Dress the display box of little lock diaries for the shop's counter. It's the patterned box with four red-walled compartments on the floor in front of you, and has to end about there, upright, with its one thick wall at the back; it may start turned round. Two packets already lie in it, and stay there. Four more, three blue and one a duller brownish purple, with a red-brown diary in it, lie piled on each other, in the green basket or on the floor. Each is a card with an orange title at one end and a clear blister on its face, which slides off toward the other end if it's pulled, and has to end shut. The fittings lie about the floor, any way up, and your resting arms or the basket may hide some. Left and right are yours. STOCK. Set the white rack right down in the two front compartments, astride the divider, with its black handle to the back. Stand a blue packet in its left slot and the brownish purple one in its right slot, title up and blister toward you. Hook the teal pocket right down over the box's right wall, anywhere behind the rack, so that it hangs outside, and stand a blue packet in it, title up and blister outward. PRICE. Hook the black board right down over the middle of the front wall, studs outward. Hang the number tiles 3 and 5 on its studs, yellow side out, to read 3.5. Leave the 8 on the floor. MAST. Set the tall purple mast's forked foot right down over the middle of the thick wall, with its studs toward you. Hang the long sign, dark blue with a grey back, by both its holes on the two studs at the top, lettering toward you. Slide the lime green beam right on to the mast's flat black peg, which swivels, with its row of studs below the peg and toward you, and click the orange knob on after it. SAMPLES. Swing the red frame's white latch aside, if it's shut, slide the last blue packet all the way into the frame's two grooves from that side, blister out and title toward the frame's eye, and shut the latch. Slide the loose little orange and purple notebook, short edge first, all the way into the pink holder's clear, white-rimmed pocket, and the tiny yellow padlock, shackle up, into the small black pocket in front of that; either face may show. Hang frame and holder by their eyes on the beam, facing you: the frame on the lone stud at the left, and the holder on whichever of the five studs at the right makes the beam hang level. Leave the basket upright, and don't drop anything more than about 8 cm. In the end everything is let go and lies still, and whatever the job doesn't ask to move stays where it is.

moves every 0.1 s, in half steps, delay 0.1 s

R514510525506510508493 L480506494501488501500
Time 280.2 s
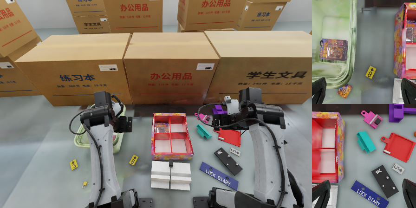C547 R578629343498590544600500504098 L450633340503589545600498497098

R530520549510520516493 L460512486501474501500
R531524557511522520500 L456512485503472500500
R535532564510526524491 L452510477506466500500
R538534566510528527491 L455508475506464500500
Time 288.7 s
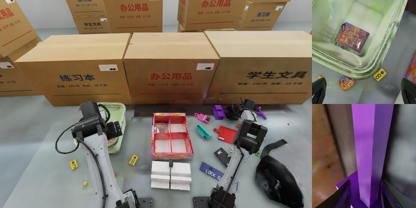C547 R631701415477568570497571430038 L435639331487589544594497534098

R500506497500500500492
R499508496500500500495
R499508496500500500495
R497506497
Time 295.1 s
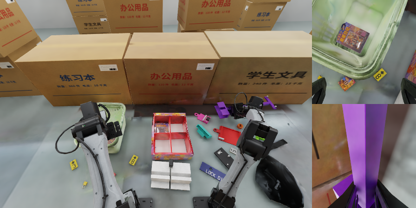C547 R628679406482562576522578441025 L435639331487589544594497534098

R458410477532478445490
R449412477531478446490
R442412476532478448490
R436410476531476449490
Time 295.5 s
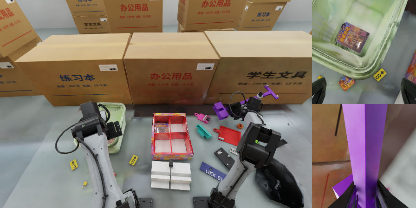C547 R619671402484557580545577454025 L435639331487589544594497534098

R456422485527484459490
R455426486527484462490
R448432482525484463490
R449444477521486467490
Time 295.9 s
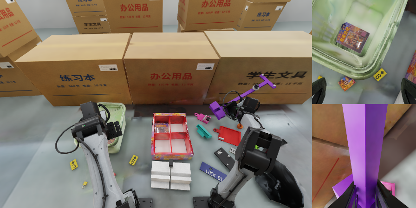C547 R611663400483552584562572468025 L435639331487589544594497534098

R438438480523484469490
R435434483525482466490
R436436482525484469490
R431438482525482469490
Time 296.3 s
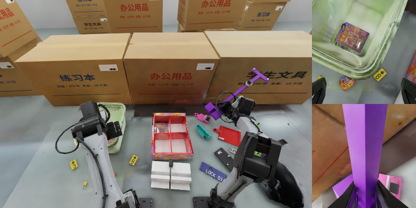C547 R599658397478549585573566481025 L435639331487589544594497534098

R428438482525482472490
R426442483525482472490
R424444483525480475490
R424446486525480475490
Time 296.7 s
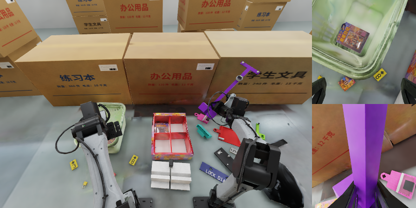C547 R585652395472545585581559496025 L435639331487589544594497534098

R424448486525480475490
R419450487527478476490
R418450489527478479490
R419452490527478479490
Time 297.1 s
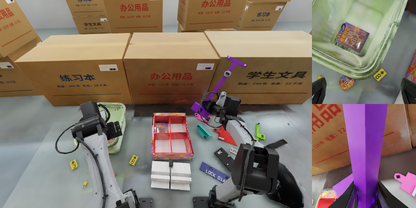C547 R571648394463541583585551512025 L435639331487589544594497534098

R419452490528478480490
R418454492530476482490
R421454492528476483490
R419456496531476483490
